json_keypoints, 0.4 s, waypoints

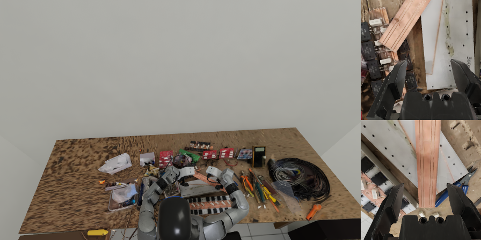R 283 -254 69, 9 14 -99, 83 -56 0, 66. L 319 -55 67, 3 -53 -85, -100 -7 1, 65. Camera -129 -13 1134, 68 -2 -74, -5 -100 -2
{"right": {"points": [272.0, -271.1, 187.6, 247.4, -230.4, 69.4, 318.4, -278.0, 69.2]}, "left": {"points": [315.4, 8.4, 168.5, 276.3, -58.7, 67.6, 361.5, -52.3, 66.5]}}

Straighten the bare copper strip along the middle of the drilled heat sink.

{"right": {"points": [277.1, -268.6, 188.0, 252.6, -231.1, 68.8, 324.3, -277.6, 70.0]}, "left": {"points": [325.3, -4.9, 170.9, 285.5, -67.9, 67.6, 370.4, -65.1, 68.2]}}
